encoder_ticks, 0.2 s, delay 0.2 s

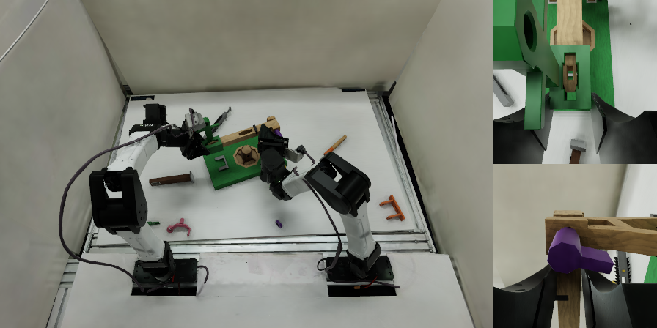R joints 45 119 55 64 55 89, 443 -26 169, 99 -17 1, 1 -3 -100, 24. L joints 0 96 71 -34 57 54, 377 181 173, 29 -83 -47, -94 -33 1, 40. Camera -191 23 964, 53 2 -85, -1 -100 -3
2557,3402,2672,2780,2670,3057,24,2048,3145,2858,1658,2692,2660,40

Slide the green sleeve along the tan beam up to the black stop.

2560,3401,2671,2781,2666,3061,0,2026,3149,2859,1686,2679,2625,0
